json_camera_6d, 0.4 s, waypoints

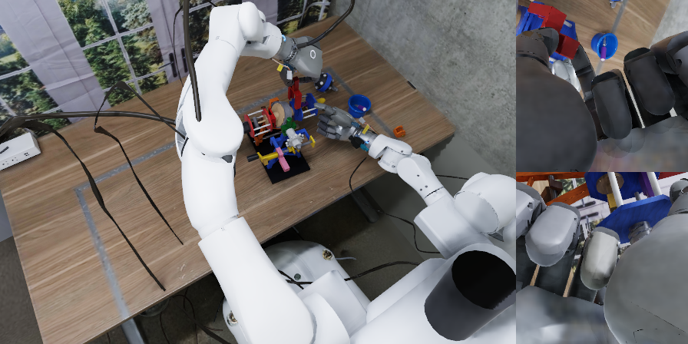R 165 -193 1145, -94 -17 -29, 27 17 -95, 67, tips -67 -116 238, -68 -200 238, -24 -130 145, -1 -129 144, 15 -131 138. L 104 -246 1030, -20 7 98, 91 -34 21, 12, tips -51 158 218, -52 178 219, -26 152 124, -7 162 127, 13 158 114. Camera 1093, 0 -50 -87
{"right": {"position": [0.165, -0.193, 1.145], "rotation": [-0.210, 0.971, 0.112, 0.267, 0.167, -0.949], "gripper": 0.067, "thumb": [-0.067, -0.116, 0.238], "index": [-0.068, -0.200, 0.238], "middle": [-0.024, -0.130, 0.145], "ring": [-0.001, -0.129, 0.144], "little": [0.015, -0.131, 0.138]}, "left": {"position": [0.104, -0.246, 1.030], "rotation": [-0.352, -0.936, -0.005, 0.914, -0.345, 0.215], "gripper": 0.012, "thumb": [-0.051, 0.158, 0.218], "index": [-0.052, 0.178, 0.219], "middle": [-0.026, 0.152, 0.124], "ring": [-0.007, 0.162, 0.127], "little": [0.013, 0.158, 0.114]}}

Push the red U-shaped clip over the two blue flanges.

{"right": {"position": [0.162, -0.192, 1.143], "rotation": [-0.210, 0.971, 0.114, 0.267, 0.169, -0.949], "gripper": 0.025, "thumb": [-0.067, -0.116, 0.238], "index": [-0.067, -0.199, 0.238], "middle": [-0.024, -0.130, 0.145], "ring": [-0.001, -0.129, 0.144], "little": [0.015, -0.132, 0.138]}, "left": {"position": [0.105, -0.246, 1.030], "rotation": [-0.352, -0.936, -0.004, 0.914, -0.345, 0.215], "gripper": 0.000, "thumb": [-0.051, 0.158, 0.218], "index": [-0.052, 0.178, 0.218], "middle": [-0.026, 0.152, 0.124], "ring": [-0.007, 0.162, 0.127], "little": [0.013, 0.158, 0.114]}}
